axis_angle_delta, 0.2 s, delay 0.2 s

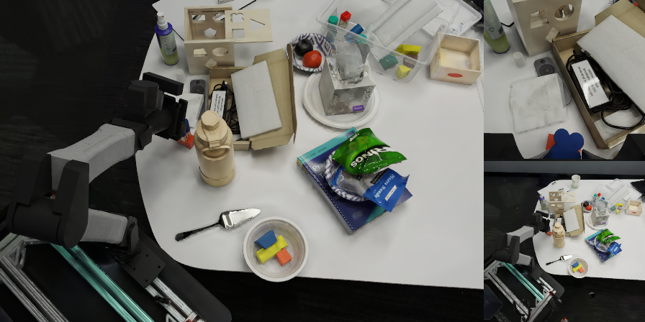R 302 124 103, 72 18 -67, 29 -96 5, 36. Camera 20 -348 978, 32 29 -90, 65 -76 -1

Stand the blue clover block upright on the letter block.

gripper: 5.6
